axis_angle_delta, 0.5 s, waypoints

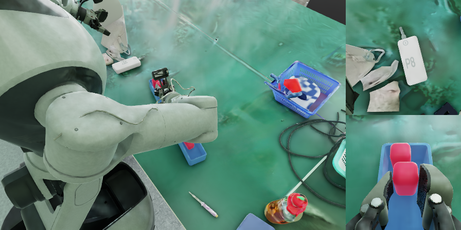R 410 136 66, 24 91 -33, 97 -26 0, 29. L 351 445 247, 74 -31 -59, -39 -92 0, 121. Camera 3 -475 847, 36 45 -82, 78 -62 0

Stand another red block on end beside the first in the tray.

right position: -0.1 1.1 -0.9; rotation: 0.99 0.06 0.11 0.7; gripper: 2.6
